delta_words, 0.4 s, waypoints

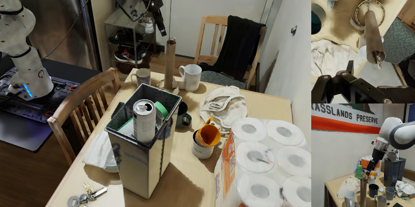R 37 540 1016, 33 94 5, -12 -1 99, 88. Camera 891, 1 70 71, 100 -1 0

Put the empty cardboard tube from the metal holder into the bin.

R right 8 up 1 away 3 tipaway 1 cw 2 tipright 1 close 1
